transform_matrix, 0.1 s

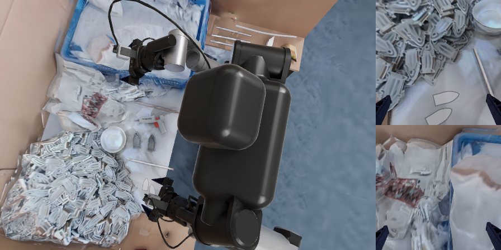R 438 -226 258, 79 11 -60, 15 -99 1, 103. L 243 225 134, 80 -12 -59, -15 -99 -1, 103. Camera 108 105 1252, 4 -16 -99, -98 -22 0
right matrix: 0.591 0.148 0.793 0.438 0.098 -0.989 0.112 -0.226 0.801 0.012 -0.599 0.258; gripper: 0.103
left matrix: 0.581 -0.151 0.800 0.243 -0.098 -0.988 -0.116 0.225 0.808 -0.011 -0.589 0.134; gripper: 0.103

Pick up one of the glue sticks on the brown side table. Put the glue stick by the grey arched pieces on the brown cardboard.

right matrix: 0.598 0.142 0.789 0.431 0.093 -0.990 0.107 -0.234 0.796 0.010 -0.605 0.257; gripper: 0.063
left matrix: 0.603 -0.151 0.784 0.246 -0.092 -0.989 -0.119 0.224 0.793 0.000 -0.610 0.132; gripper: 0.064
